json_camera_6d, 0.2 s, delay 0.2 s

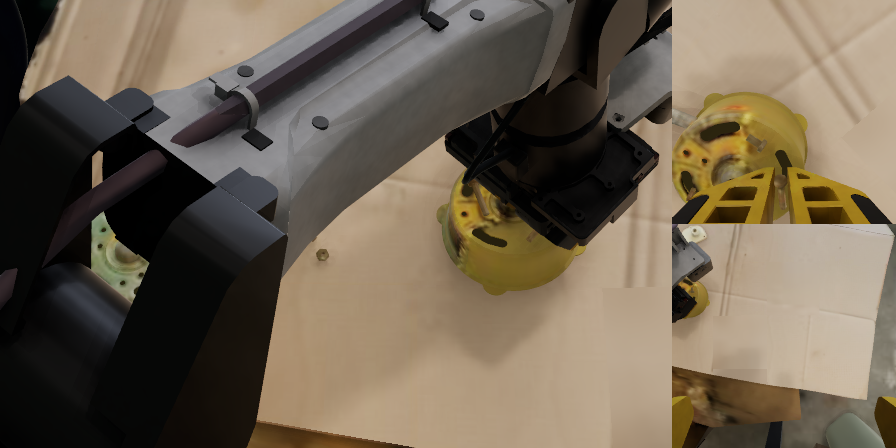R 295 -39 465, 6 6 100, 100 1 -6, 94. L 124 -10 757, 16 40 90, 69 61 -39, 5. Camera 705, -6 -51 -86
{"right": {"position": [0.295, -0.039, 0.465], "rotation": [0.012, -0.998, 0.060, 0.998, 0.009, -0.058], "gripper": 0.094}, "left": {"position": [0.124, -0.010, 0.757], "rotation": [0.708, -0.685, 0.173, 0.687, 0.612, -0.392], "gripper": 0.005}}

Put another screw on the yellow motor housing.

{"right": {"position": [0.295, -0.039, 0.465], "rotation": [0.012, -0.998, 0.058, 0.998, 0.009, -0.058], "gripper": 0.094}, "left": {"position": [0.119, -0.010, 0.759], "rotation": [0.696, -0.696, 0.177, 0.700, 0.602, -0.384], "gripper": 0.000}}
